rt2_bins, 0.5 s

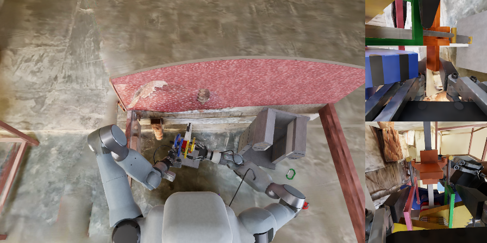R 414 5 337, 25 97 8, -97 25 0, 75. L 430 44 299, 71 -46 -53, -53 15 -84, 17. Camera 53 30 1549, 40 -1 -91, -1 -100 0

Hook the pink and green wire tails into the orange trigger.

0 128 128 128 127 128 128 63 128 128 135 128 128 128 223
